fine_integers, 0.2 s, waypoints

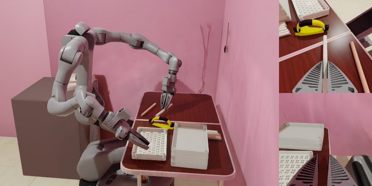R 435 -524 125, 82 1 -58, 0 -100 -1, 31. L 510 115 54, -20 -43 -88, -90 43 0, 13. Camera 530 -1766 849, -10 93 -34, 99 10 0
43480,-52421,12504,-27843,16,-14389,3061,50978,11502,5362,14431,-22851,3677,1251

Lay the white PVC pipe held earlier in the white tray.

43446,-52467,12562,-27888,22,-14377,3196,50925,10742,12499,14591,-22865,3703,0
